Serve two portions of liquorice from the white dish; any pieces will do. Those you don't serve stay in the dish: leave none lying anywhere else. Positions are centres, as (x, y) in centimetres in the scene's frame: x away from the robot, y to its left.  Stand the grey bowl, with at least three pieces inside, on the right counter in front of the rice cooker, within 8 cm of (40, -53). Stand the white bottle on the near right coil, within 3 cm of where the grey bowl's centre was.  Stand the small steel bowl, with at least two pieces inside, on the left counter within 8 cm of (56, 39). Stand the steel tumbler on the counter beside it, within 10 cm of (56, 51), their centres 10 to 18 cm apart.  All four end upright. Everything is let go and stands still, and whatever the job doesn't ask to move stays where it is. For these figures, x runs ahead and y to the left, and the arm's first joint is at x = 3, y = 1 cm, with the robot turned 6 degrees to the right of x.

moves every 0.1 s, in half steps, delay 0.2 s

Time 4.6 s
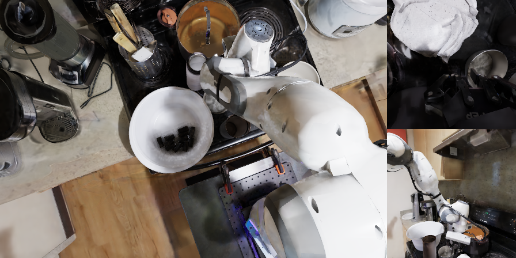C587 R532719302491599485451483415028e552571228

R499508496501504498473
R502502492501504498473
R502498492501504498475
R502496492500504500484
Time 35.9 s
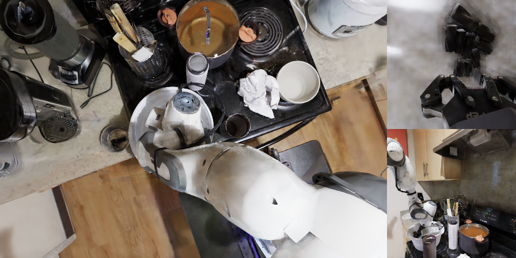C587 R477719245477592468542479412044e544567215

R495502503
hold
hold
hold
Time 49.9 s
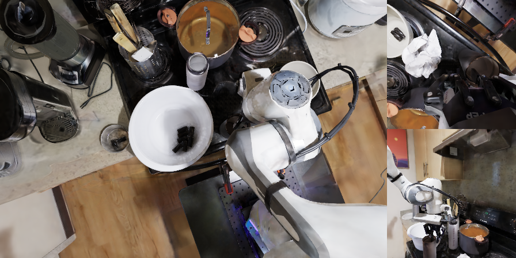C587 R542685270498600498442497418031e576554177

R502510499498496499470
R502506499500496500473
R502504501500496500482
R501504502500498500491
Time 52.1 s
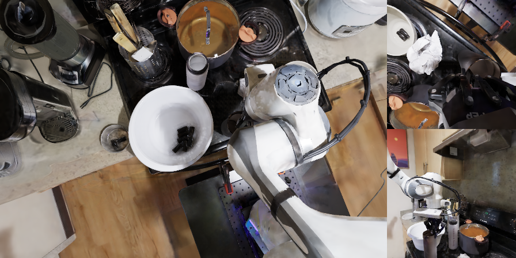C587 R542677271499600498443497418008e578554173

hold
R501480496
R502458492
R502416494
R499384498
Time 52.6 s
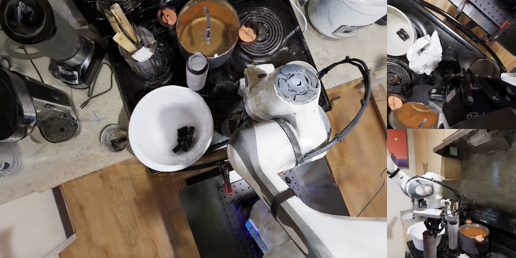C587 R543676270499600497443497418007e579554171

R494352498504498501493
R490334499
R475342494502496501493
R461356492
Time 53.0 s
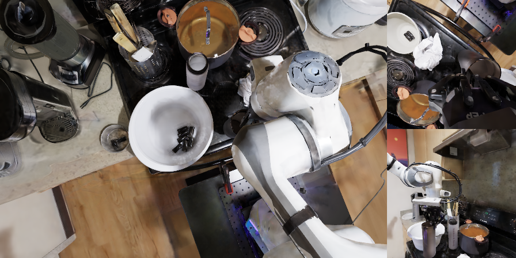C587 R543657270499600497444497417007e581556163

R429396487
R401428482
R363464475498500499493
R335486470
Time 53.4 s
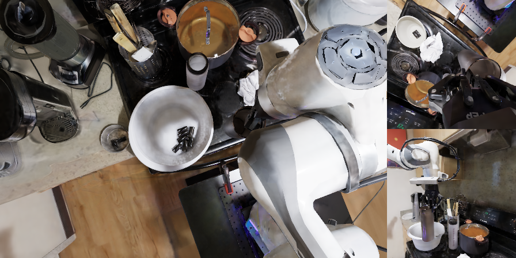C587 R537637268500600499446499416007e583558158

R319498470495500503493
R313504470495500503493
R310508473495502503493
R306510476494502505493
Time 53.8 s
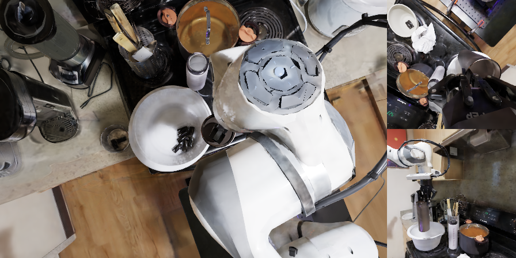C587 R515635261501600500449500414007e580556162

R301512479496502505493
R299516480496502505493
R297522480496502507493
R297526480496502505493
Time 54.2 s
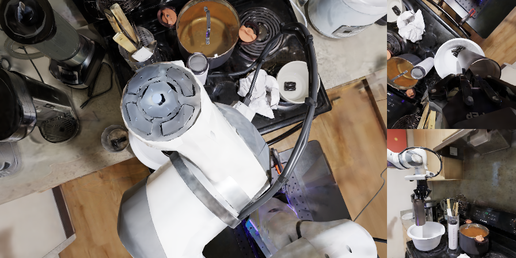C587 R487635255501600500451500413007e573554173

R299532480496502505493
R303538481
R302546483497500503493
R302554483
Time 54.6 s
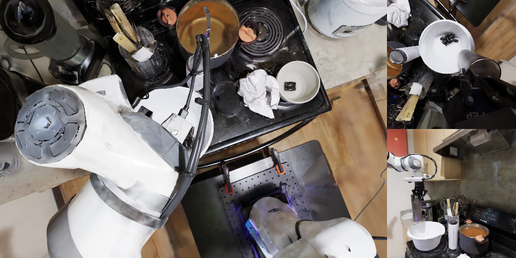C587 R465638251500600499452499412007e563555184

R304564486
R304574486496502505493
R308588485496502505493
R312596484496502505493
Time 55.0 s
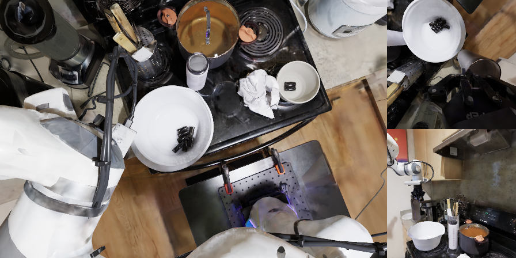C587 R439646247501600499454500411007e548561200

R321610485494502505493
R329620485494502505493
R344636490496502505493
R358648492496502505493
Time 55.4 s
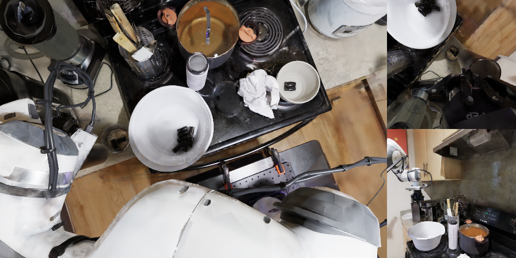C587 R419661245502600499455499411007e532573211

R383650491498502506493
R404646492498502506493
R429624493498504506493
R445600494500504506493
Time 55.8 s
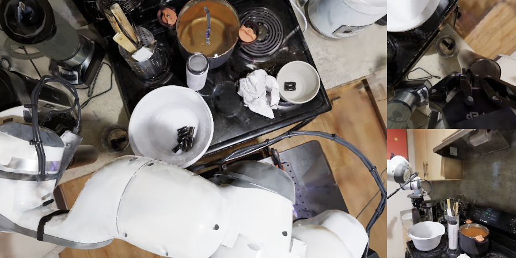C587 R407680245502600498456499410007e520585216

R458572493500504506493
R465554491502504507493
R472538487500504506493
R477530485500504506493
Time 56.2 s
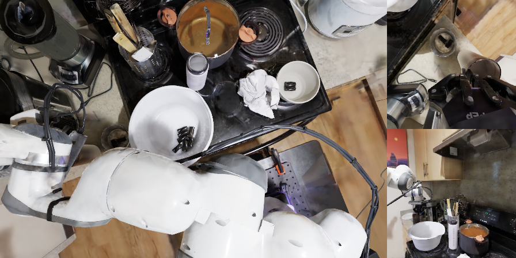C587 R404694245502600497456498410007e515593218

R479522485500504506493
R479516485502504507493
R479514485502504507493
R482512484500504506493
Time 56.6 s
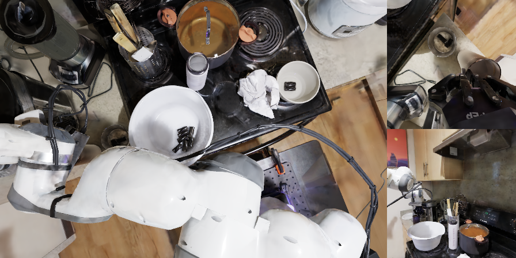C587 R404696246502600497456498410007e514594219

R482512484501504504493
R482512482501504504493
R486512483
R491512489
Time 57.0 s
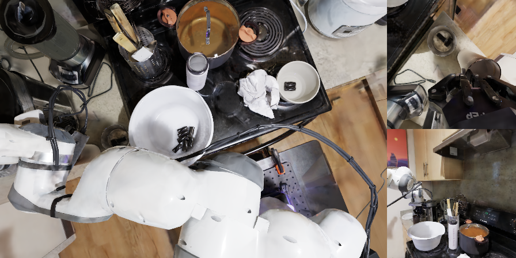C587 R402696245500600497455498411007e514594219

R498510493
R501510498
R502510499
R502510499
